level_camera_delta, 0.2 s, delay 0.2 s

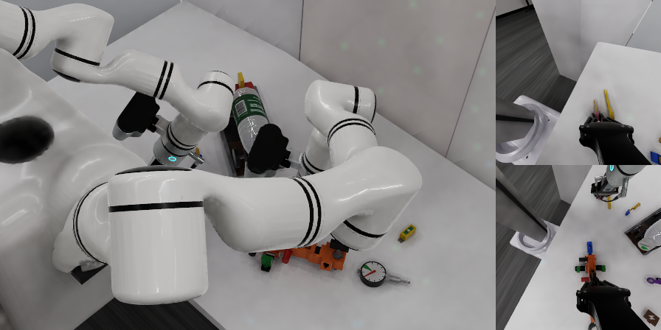R 72 954 672, -16 99 5, 31 0 95, 8. L -204 1000 825, -47 86 18, 36 0 93, 7. Camera 1012, 0 75 66, 100 0 0

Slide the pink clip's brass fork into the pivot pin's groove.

R499500501501500500492 L500500501500500499493
